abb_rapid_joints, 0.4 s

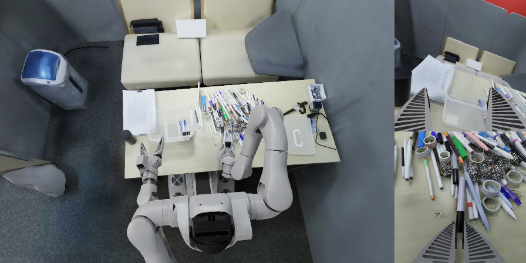R joints 35 -8 -160 -156 154 77 -47, 327 -143 32, 47 -7 -88, -14 -99 0, 13. L joints 141 -18 -10 -167 -18 31 -11, 354 272 207, 93 3 -37, 15 -94 31, 119. Camera 33 34 1272, 32 -1 -95, -6 -100 -1
T_ROB_R: MoveAbsJ [34.6,-8.4,-160.2,-155.8,154.3,77.3,-46.5], vmax, fine, tool0;
T_ROB_R: g_MoveTo 13.2;
T_ROB_L: MoveAbsJ [140.6,-18.2,-10.2,-167.0,-17.8,30.7,-10.5], vmax, fine, tool0;
T_ROB_L: g_MoveTo 119.0;

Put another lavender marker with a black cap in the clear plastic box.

T_ROB_R: MoveAbsJ [45.6,-17.0,-155.8,-163.0,157.7,67.7,-49.0], vmax, fine, tool0;
T_ROB_R: g_MoveTo 7.1;
